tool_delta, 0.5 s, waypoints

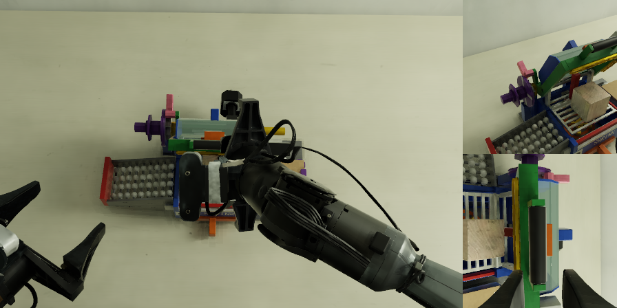R 19 584 270, -26 74 62, 1 -64 77, 26. L -187 575 179, 49 32 81, 86 1 -52, 99. Camera 849, 3 91 42, 100 -4 0

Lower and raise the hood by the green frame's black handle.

R499500532500499501499 L501500500500500500501
